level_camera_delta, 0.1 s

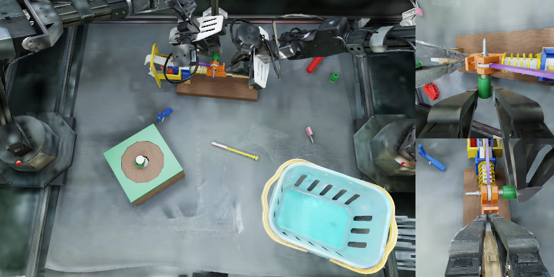R 42 766 452, -78 62 10, 11 -2 99, 0. L 8 764 498, 46 88 -11, -87 47 12, 16. Camera 862, -2 95 32, 100 2 0

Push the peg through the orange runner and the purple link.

R500500500 L500498495500500500484
